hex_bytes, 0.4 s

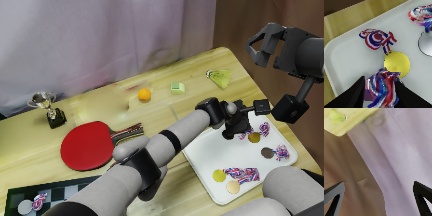R 198 376 367, -34 61 71, -90 -43 -6, 89. L 275 797 443, 62 78 4, 1 5 -100, 34. Camera 825, 0 84 54, 100 0 0

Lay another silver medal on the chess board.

8008008008008008000228747D162E7FD7FD808AF2
